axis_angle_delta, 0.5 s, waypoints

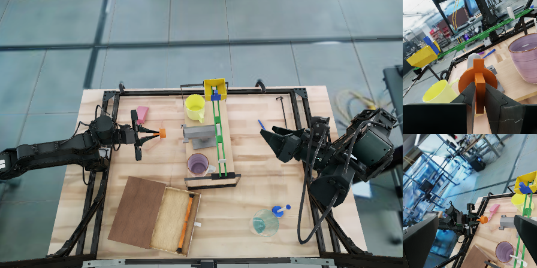R -54 -161 476, 62 75 -22, 43 -56 -70, 81. L 70 189 193, 15 -98 -15, -87 -6 -49, 8. Camera -304 5 1036, 40 1 -92, -1 -100 -2

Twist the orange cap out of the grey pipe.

right position: 0.0 0.0 0.0; rotation: 0.36 0.90 -0.26 0.1; gripper: 8.1
left position: 3.6 -0.9 -4.0; rotation: 0.79 0.53 0.32 29.8; gripper: 0.0
